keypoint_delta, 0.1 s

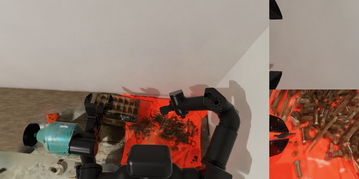R 348 1218 411, 34 94 -6, -17 12 98, 12. L -193 950 457, 9 25 96, 100 -1 -10, 105. Camera 1249, 0 89 46, 100 0 0

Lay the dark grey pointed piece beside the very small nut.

R500500502502498487498501513
